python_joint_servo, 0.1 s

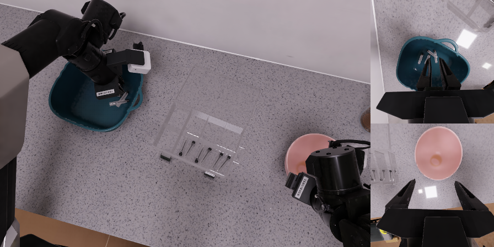R joints 28 92 -58 26 -18 34, 305 -224 142, 44 -7 -90, -16 -99 0, 94. L joints -10 126 -112 57 -8 59, 435 234 105, 16 -19 -97, -92 -37 -8, 21. Camera 141 0 748, 35 9 -93, 25 -97 0
right.servo_j([0.496, 1.609, -1.011, 0.452, -0.312, 0.591])
right.gripper.move(0.094)
left.servo_j([-0.176, 2.206, -1.949, 0.992, -0.132, 1.030])
left.gripper.move(0.021)

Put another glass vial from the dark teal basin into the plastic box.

right.gripper.move(0.095)
left.servo_j([-0.058, 2.360, -2.111, 1.099, -0.204, 1.318])
left.gripper.move(0.023)
